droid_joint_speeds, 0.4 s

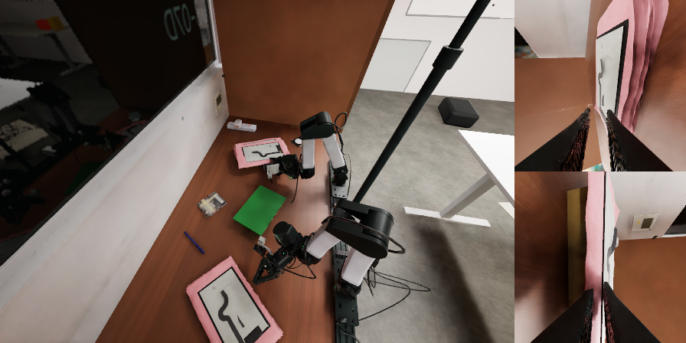R joints 8 119 20 78 48 -69, 355 -321 62, 73 -64 -25, 12 -23 96, 11. L joints -20 97 17 40 -62 53, 301 294 82, 63 71 -31, -20 -24 -95, 20. Camera 257 492 835, 15 -67 -73, -98 -21 0

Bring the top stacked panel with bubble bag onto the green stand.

[-0.03, -0.59, 0.01, -0.58, -0.03, -0.02, 1.00, 0.00, 0.00, 0.00, 0.00, 0.00, 0.00, 0.77]
